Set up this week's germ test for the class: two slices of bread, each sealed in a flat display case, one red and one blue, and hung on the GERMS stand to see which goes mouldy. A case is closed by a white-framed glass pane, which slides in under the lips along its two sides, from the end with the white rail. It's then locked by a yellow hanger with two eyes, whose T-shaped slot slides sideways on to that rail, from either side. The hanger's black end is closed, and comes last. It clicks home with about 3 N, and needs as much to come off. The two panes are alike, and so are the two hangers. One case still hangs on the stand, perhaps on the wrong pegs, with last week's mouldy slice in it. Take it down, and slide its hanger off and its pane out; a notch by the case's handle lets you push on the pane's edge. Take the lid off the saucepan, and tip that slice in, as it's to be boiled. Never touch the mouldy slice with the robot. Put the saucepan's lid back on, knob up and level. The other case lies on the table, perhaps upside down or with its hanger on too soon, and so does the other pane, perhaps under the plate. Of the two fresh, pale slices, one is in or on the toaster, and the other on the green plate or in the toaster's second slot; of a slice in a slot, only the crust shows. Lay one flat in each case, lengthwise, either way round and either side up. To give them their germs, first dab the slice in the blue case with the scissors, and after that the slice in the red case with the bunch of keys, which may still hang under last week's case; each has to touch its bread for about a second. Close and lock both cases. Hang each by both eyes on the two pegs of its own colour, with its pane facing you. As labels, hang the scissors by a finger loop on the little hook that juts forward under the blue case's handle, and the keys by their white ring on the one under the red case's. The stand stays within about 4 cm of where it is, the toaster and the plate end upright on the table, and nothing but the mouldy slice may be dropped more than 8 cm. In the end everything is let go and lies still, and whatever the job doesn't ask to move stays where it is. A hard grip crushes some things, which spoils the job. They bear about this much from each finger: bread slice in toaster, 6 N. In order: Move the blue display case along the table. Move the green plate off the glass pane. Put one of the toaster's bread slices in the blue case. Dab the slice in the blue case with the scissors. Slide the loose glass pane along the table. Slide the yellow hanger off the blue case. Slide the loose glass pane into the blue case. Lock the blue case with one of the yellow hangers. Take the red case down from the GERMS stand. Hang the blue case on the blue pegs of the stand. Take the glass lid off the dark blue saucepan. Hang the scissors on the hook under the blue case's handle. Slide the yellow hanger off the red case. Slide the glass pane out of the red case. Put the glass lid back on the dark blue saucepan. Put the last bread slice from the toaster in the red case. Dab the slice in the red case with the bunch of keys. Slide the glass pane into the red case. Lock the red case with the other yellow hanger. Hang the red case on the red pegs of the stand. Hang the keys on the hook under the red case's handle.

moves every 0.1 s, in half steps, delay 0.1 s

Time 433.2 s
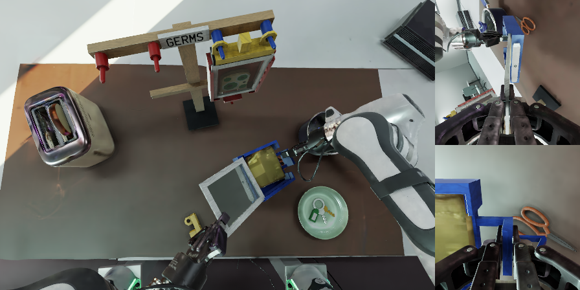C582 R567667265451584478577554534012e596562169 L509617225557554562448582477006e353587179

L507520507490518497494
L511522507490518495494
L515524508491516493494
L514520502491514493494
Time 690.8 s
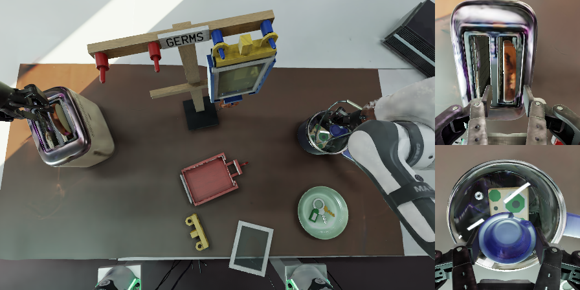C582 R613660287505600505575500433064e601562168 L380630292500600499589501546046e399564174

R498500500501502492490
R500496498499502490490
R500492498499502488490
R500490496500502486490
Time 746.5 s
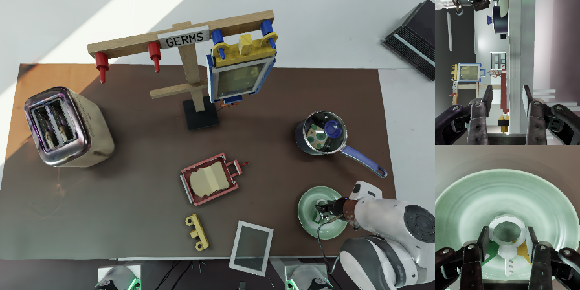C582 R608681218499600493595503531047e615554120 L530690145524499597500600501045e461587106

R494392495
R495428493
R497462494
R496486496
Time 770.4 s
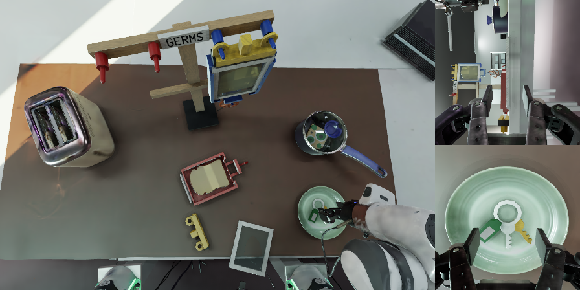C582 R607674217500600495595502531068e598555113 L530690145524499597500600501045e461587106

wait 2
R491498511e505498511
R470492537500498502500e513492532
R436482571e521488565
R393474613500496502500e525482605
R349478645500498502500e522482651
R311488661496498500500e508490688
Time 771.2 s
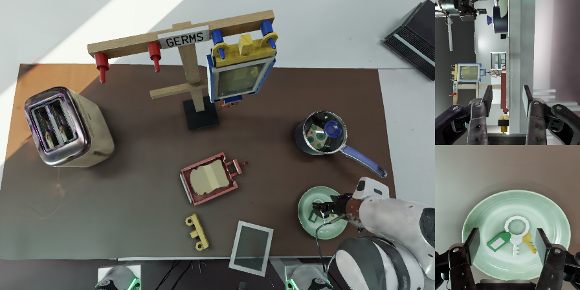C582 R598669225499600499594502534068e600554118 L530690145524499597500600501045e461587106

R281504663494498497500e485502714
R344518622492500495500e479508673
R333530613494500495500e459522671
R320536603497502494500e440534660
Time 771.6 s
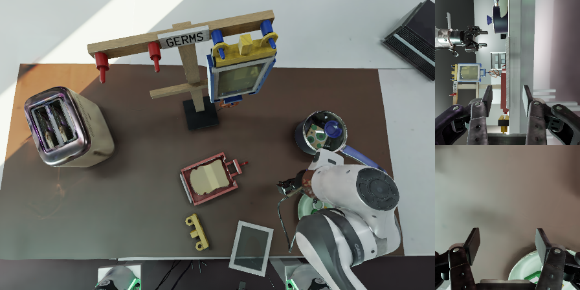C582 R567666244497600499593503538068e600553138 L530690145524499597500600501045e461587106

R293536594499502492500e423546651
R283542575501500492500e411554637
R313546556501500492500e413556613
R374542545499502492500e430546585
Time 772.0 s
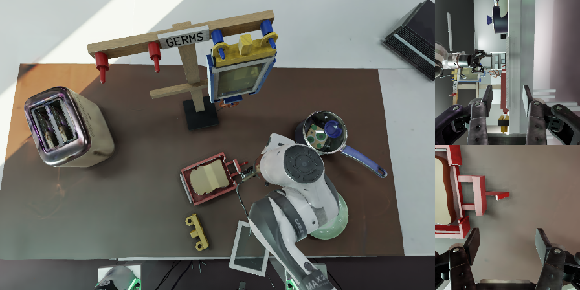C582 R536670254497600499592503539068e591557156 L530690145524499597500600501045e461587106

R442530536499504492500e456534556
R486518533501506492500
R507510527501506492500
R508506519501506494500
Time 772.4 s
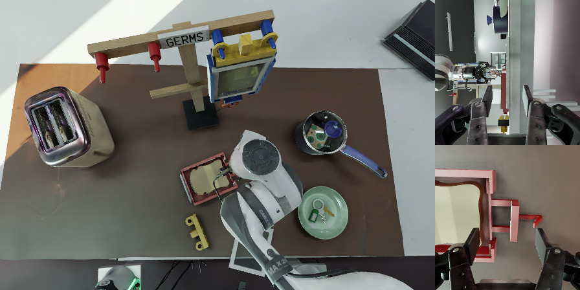C582 R524673256498600499592503540068e584562163 L530690145524499597500600501045e461587106

R504508515501506494500
R501510512501504494500
R501510510501504494500
R497510508
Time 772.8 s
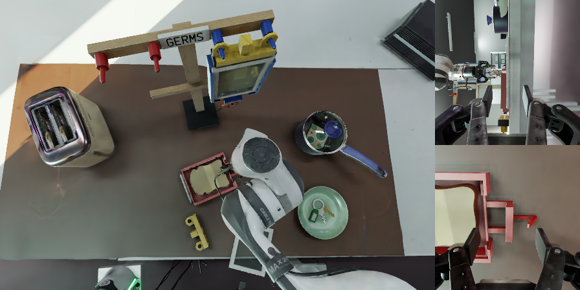C582 R525673258499600499592501539068e584562164 L530690145524499597500600501045e461587106

R495508506
R496504504
hold
hold
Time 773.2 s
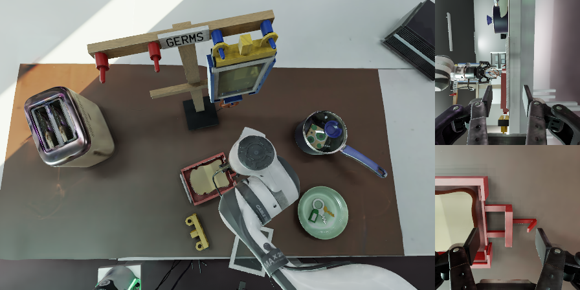C582 R525675259501600499593499538068e583563165 L530690145524499597500600501045e461587106

R502496496
R502498496
R502498496
R502498496
R502498496
R502498496
R502498496
R504518496500500500460
R506536499500500500460
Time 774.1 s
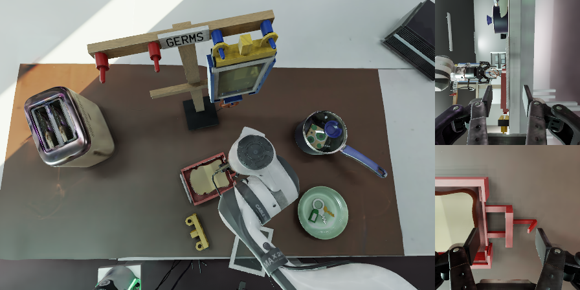C582 R525675259501600499593499538067e583563166 L530690145524499597500600501045e461587106

R506536499500500500461
R502540502502500502478
R499542508504500502495
R499542510
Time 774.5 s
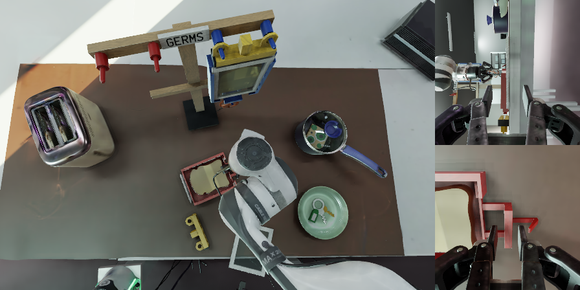C582 R526678257502600498592499538027e583563166 L530690145524499597500600501045e461587106

R499542510
R499532510
R497530512
R497528512
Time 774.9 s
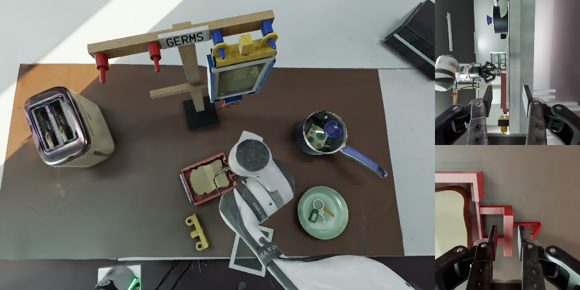C582 R526682257502600498592499538027e582564167 L530690145524499597500600501045e461587106

R497528512
R499530510
R499532510
R499532510
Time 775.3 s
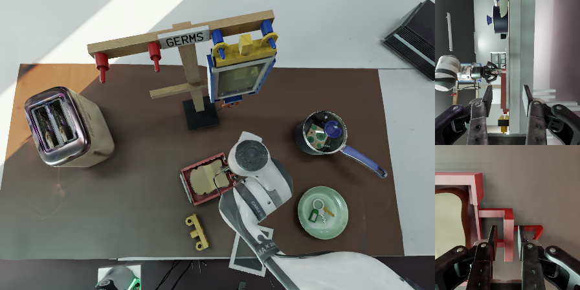C582 R526685257502600498592499538027e582565168 L530690145524499597500600501045e461587106

R499526510
R499520512
R499514512
R499512512
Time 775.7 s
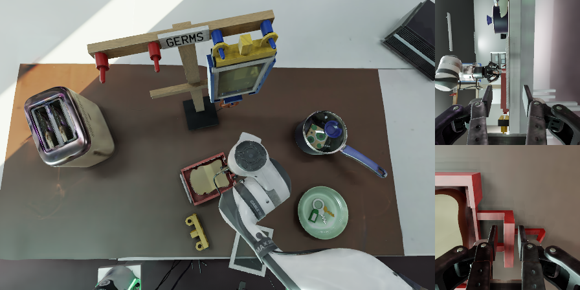C582 R526687257502600498592499538027e581565169 L530690145524499597500600501045e461587106

R499510512
R499510512
R501510508
R501510506
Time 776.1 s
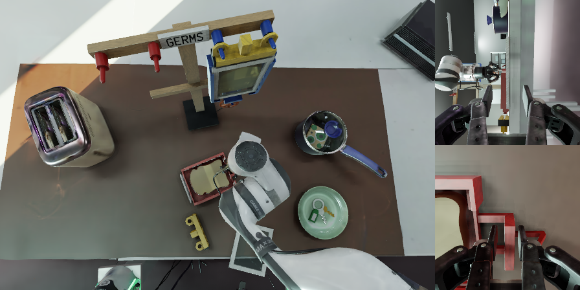C582 R525687258501600499592499538027e581566169 L530690145524499597500600501045e461587106

R502506504
hold
hold
hold
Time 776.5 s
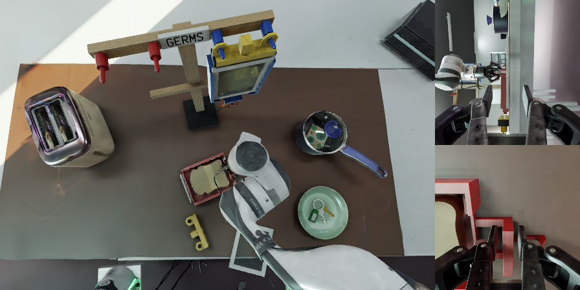C582 R525688259501600500593499538027e581566170 L530690145524499597500600501045e461587106

hold
R500498500500500500473
R500498500500500500473
R500498500500500500475
R500498500500500500487
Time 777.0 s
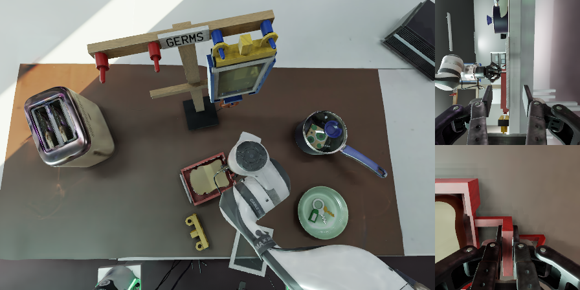C582 R525688259501600500593499538012e581566170 L530690145524499597500600501045e461587106

R500498500500500500488
R500498500500500500488
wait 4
R500470500
R502444500
R532422503495500511490
R564408503487498523490
R588418502484498532490
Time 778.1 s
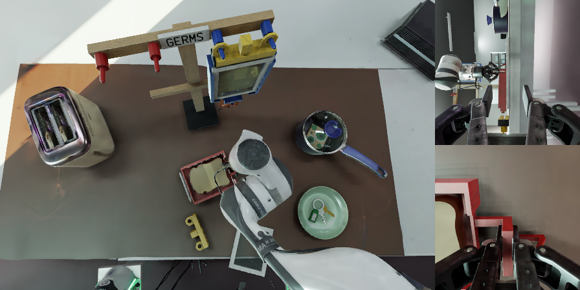C582 R527684261499600500593501537012e583565169 L530690145524499597500600501045e461587106

R599432499482496538490
R587454491484496536490
R576464484484494536490
R568466483484494538490
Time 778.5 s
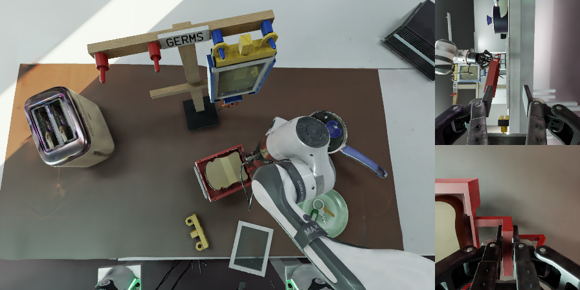C582 R543675265484598493592517536012e591562166 L530690145524499597500600501045e461587106

R558466484484494536490
R558462488486494537490
R549460491488494535490
R539458494490494535490
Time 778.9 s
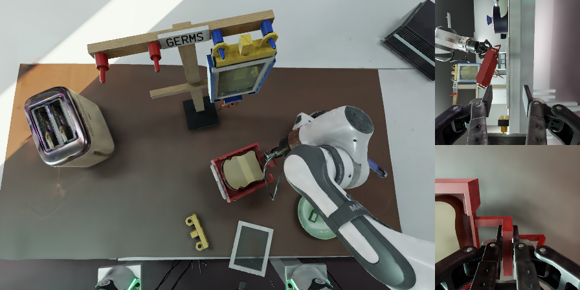C582 R555674265471594486588533535012e596561166 L530690145524499597500600501045e461587106

R527458495491494531490
R509464495493494525490
R500468498495494524490
R494472499496496522490
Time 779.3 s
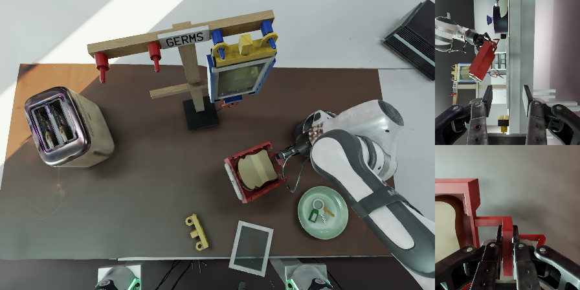C582 R564671265462591482584542534012e599561167 L530690145524499597500600501045e461587106

R496474500496496522490
R498476502496496522490
R498478504496496522490
R498478504496496522490
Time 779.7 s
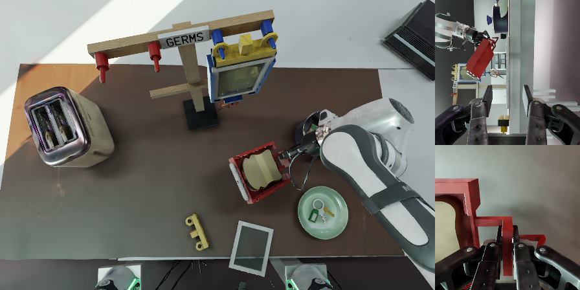C582 R566669264458589480582546534012e600561167 L530690145524499597500600501045e461587106

R497480506496494522490
R491482507498494520490
R485484508498496518490
R479486508498496516490
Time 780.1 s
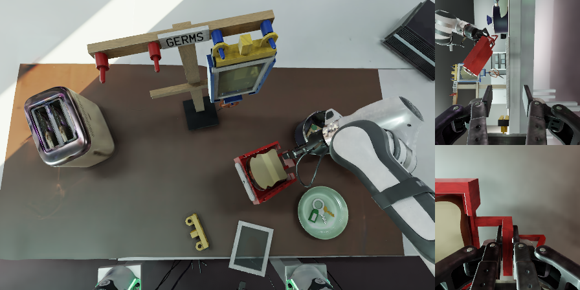C582 R569668264455587479580549533012e601561168 L530690145524499597500600501045e461587106

R477486506498496514490
R477486504498496514490
R477486504498496514490
R481490504499496512490
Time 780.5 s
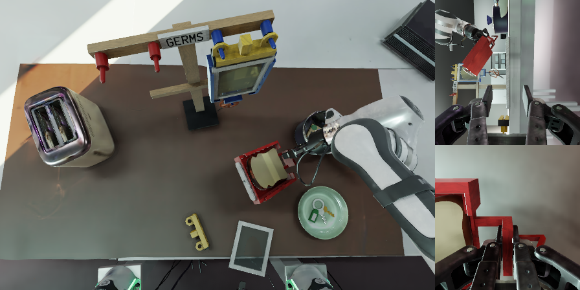C582 R568667264453586478579551534012e601562168 L530690145524499597500600501045e461587106

R489494505499498508490
R498498504
hold
hold
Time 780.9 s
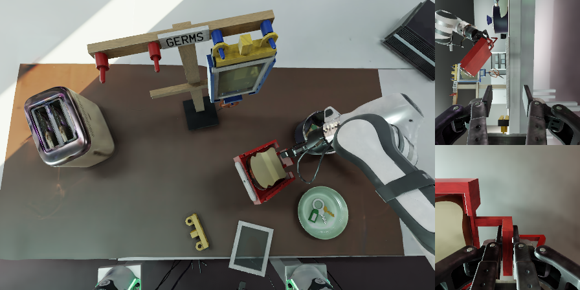C582 R566666265450584477576555534012e601562170 L530690145524499597500600501045e461587106

hold
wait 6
L506500523500500500491
L511500543500500500491
L516500560498500500492
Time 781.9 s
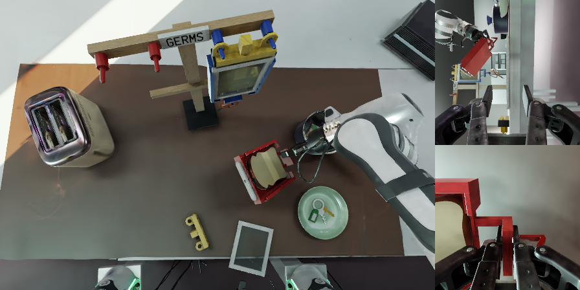C582 R566667265450584477576555534012e601562170 L531690146525499597500600501040e461587107

L515502564
L510502553
L507500543
L507500531
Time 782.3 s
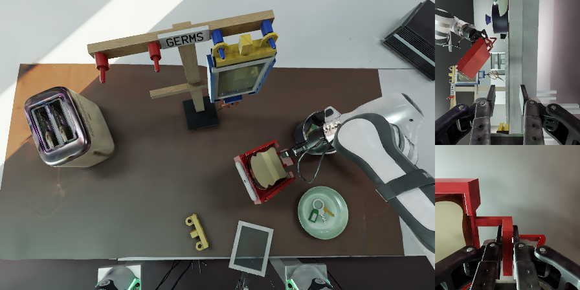C582 R566667265450584477576555534012e601562170 L533690155524500597500600500036e462586110

L507500525
L506500517
L506500517
L506500519
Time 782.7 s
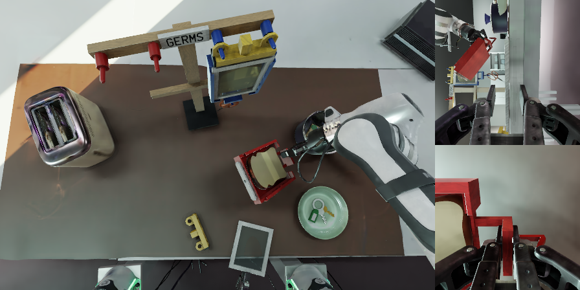C582 R566667265450584477576555534012e601562170 L534690158524500597500600500036e462586111

L506500521
L506500523
L506500521
L504500515
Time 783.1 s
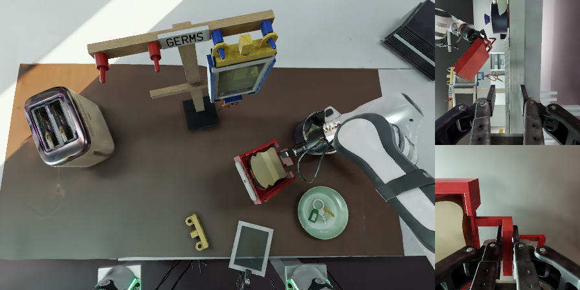C582 R566667265450584477576555534012e601562170 L534690160525500597500600500036e462586112

L503500508
L502500504
hold
hold
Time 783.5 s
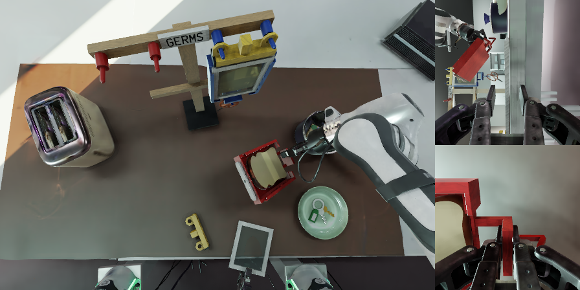C582 R566666265450584477576555534012e601562170 L535690161524500597500600500036e462586112

hold
hold
hold
hold
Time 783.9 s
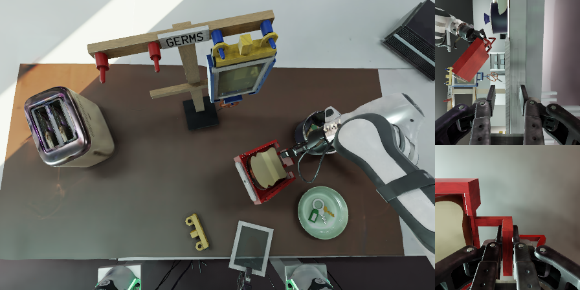C582 R566666265450584477576555534012e601562170 L535690162524500597500600500036e462586113

L500502498500500500464
L500500498500500500464
L500500498502500500465
L500500500502500500482
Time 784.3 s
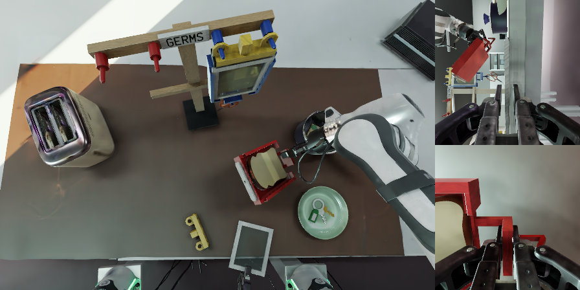C582 R566666265450583477576555534012e601562169 L535690162525500597500600500012e462585113

L500500500502500500494
L500500500502500500494
L500500500502500500494
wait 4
L500484500
L500470500
L500440500
L500410500
L498374500
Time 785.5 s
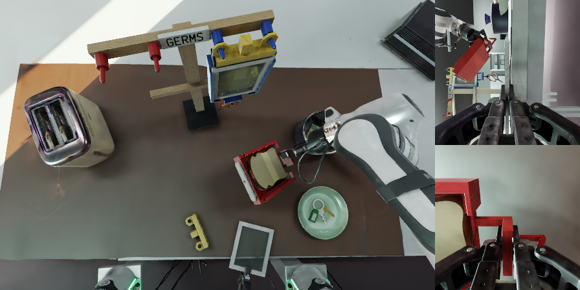C582 R566666265450583477576555534012e601562169 L535688162525500597501600500006e461584113

L498346500
L494332501
L492328501
L488348501
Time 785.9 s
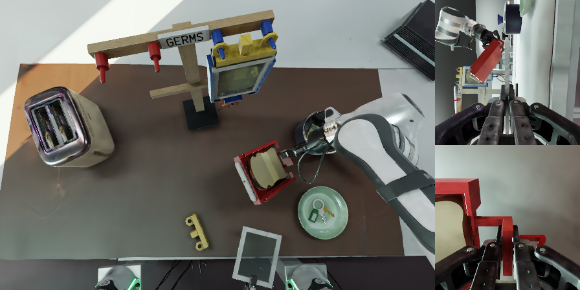C582 R566666265450583477576555534012e601562169 L537670162524499597502600501006e452574116

L488370501
L488416501
L490454501
L494480501
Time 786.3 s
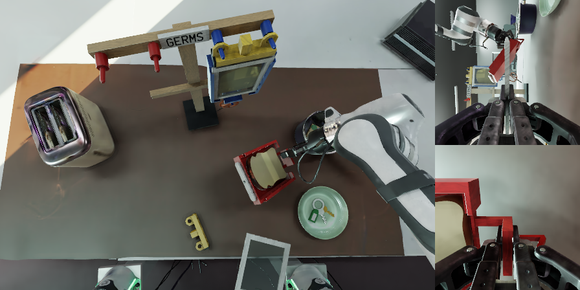C582 R566666265450583477576555534012e601562169 L536652162524500597502600500006e441565120

L496492500
L500492498
L502490498
L502490498
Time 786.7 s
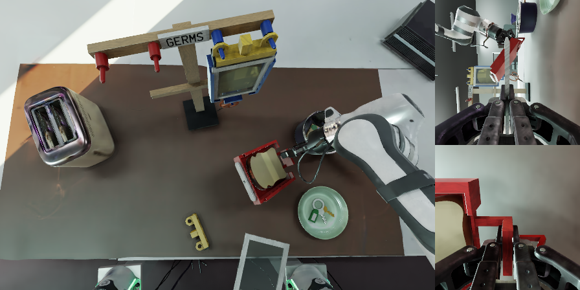C582 R566666265450583477576555534012e601562169 L535652162525500597500600500006e440564121

L502490498
L502492498
L502494498
hold
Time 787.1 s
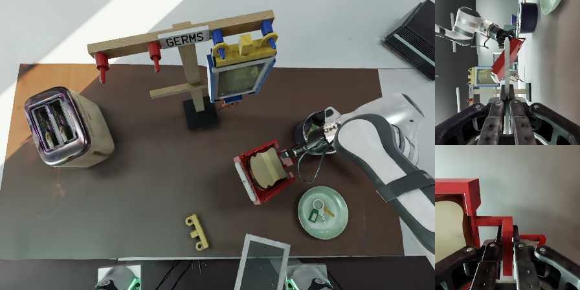C582 R566666265450584477576555534012e601562169 L535651162525500597500600501006e439564121

hold
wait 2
L500498500e498498500
L501488508498498502494e489494505
L500470518497498506494e479486510
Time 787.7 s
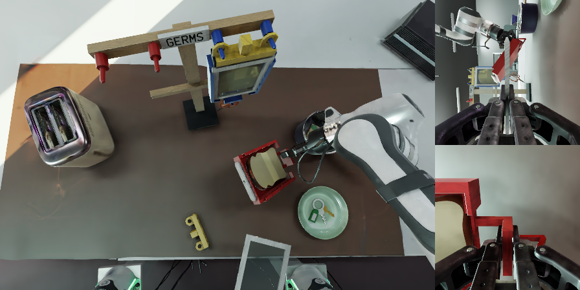C582 R566666265450584477576555534012e601562169 L535650162525500597500600500006e438564121

L500448534495496508494e462478520
L499428548491494509494e443470528
L495412562487494511494e426464536
L490402571484494514494e409460544
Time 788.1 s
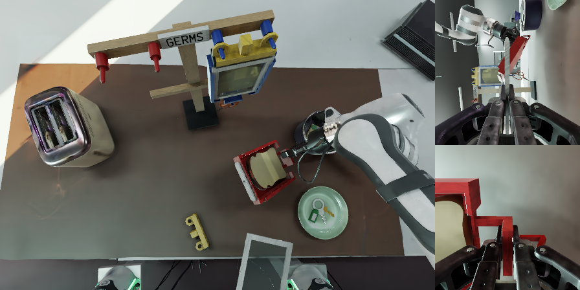C582 R566666265450584477576555534012e601562169 L535642166522501597496600500006e434561123

L481394580480496516494e396460553
L470392587476498517494e381464559
L457394596472500519494e368468566
L445398603470502521494e357476575
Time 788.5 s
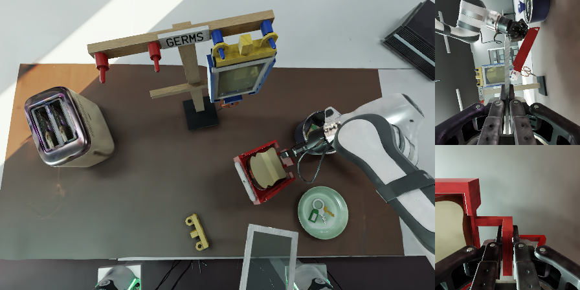C582 R566666265450584477576555534012e601562169 L534624178519508598487599494006e421556130

L433406601466506520494e348488582
L427418597464512520494e342500585
L422430592460516520494e337514591
L420442590458522518494e337530593
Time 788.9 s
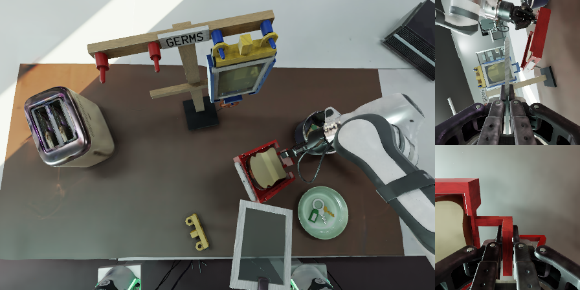C582 R566666265450584477576555534012e601562169 L526607196518523596475595482006e400554141

L420454586458528516494e337546597
L423466578459534512494e341562597
L426480570461538508494e346578598
L433490559461542504494e355592595
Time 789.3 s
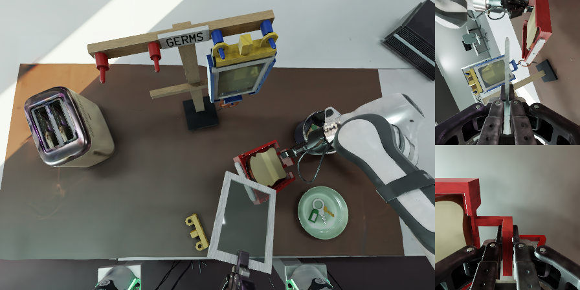C582 R566666265450584477576555534012e601562169 L514598213525541588462587470006e379559154

L440498550464546500494e365604594
L449504541468548497494e376614589
L458506532471550491494e388622584
L468508521475550487494e401626578
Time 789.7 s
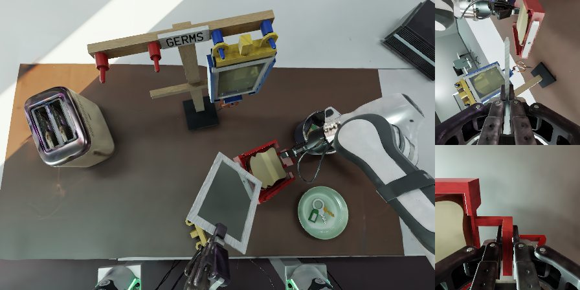C582 R566666265450584477576555534012e601562169 L504598225539554575451581467006e360572165

L474506513477548485494e416626571
L481504506482544484494e429624565
L488500501484540482494e442618556
L492496497486536480494e454608549
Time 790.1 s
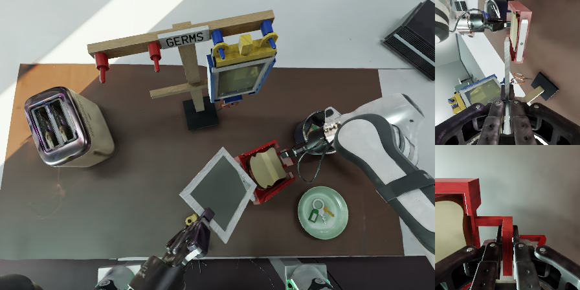C582 R566666265450584477576555534012e601562169 L499602231554559560446579471006e349587174

L497492494488532481494e463594540
L499486492490526481494e472578531
L501482492490518483494e481558522
L501476490492512485494e488540515
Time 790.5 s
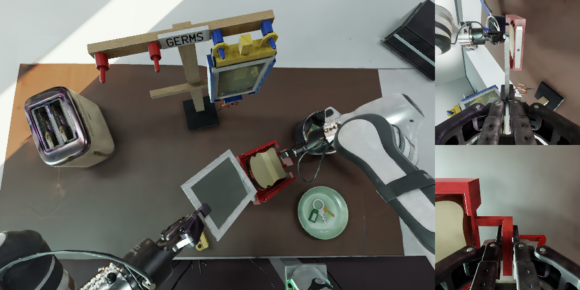C582 R566666265450584477576555534012e601562169 L498604232564558550445580476006e344598179

L503474490493508487494
L503472492493506489494
L503472494493504489494
L502472496493504489494
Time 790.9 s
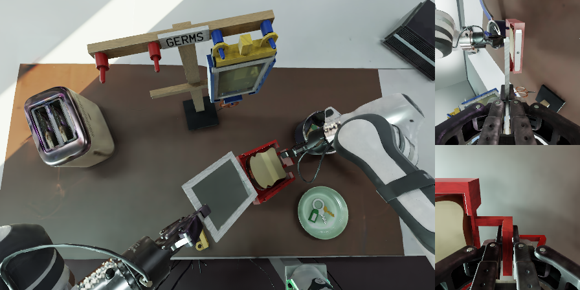C582 R566666265450584477576555534012e601562169 L498605231566558548445581477006e343601180

L500472500495502491494
L498476502497502494494
L498482504
L502490502
